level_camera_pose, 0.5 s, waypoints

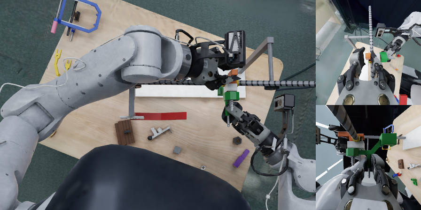R 181 782 118, -73 -1 69, 2 100 4, 12. L 180 706 189, 86 50 -1, -1 1 -100, 15. Camera 1092, 0 99 16, 100 0 0
R545695279427499569502600504012 L545676297586550499499501400015

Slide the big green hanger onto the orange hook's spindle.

R545696280427499569502600504025 L545676297586550499499501400000
